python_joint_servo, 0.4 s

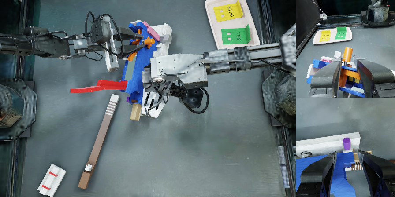R joints 0 19 -7 3 77 -159, -10 -14 120, -4 -2 -100, -94 35 3, 34. L joints 26 5 48 24 -45 -10, 151 20 153, 15 -97 -20, -99 -14 -7, 15. Camera -199 8 874, 24 0 -97, -4 -100 -1
right.servo_j([0.002, 0.340, -0.115, 0.045, 1.347, -2.781])
right.gripper.move(0.034)
left.servo_j([0.451, 0.085, 0.840, 0.418, -0.778, -0.177])
left.gripper.move(0.015)

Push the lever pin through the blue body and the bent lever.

right.servo_j([0.029, 0.355, -0.106, -0.015, 1.310, -2.852])
left.servo_j([0.444, 0.106, 0.854, 0.398, -0.797, -0.157])
